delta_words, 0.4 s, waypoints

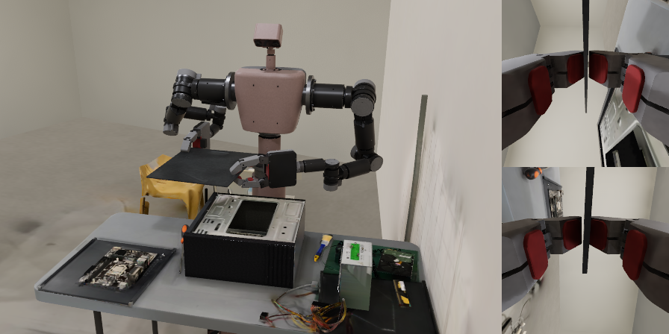R -293 685 2051, -29 3 -96, -1 -100 -3, 8. L -80 685 1799, -98 3 -19, 3 100 0, 8. Camera 912, 0 34 94, 100 0 0

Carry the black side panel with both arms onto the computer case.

R right 108 up 1 near 110 ccw 9 close 1 L right 132 down 1 near 90 ccw 11 close 1
